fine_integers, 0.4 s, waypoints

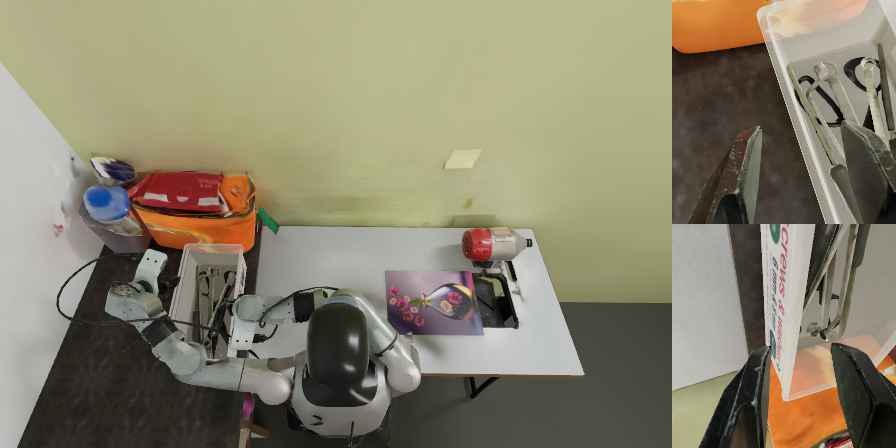R 164 252 269, 32 41 -85, -7 91 41, 31. L 241 441 282, 66 -11 -74, -27 -96 -9, 42. Camera -152 21 1124, 56 -1 -83, 0 -100 1
16409,25159,26911,-49,27398,6011,3146,24085,44075,28211,28875,-4491,11257,4168

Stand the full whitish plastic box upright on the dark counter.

done
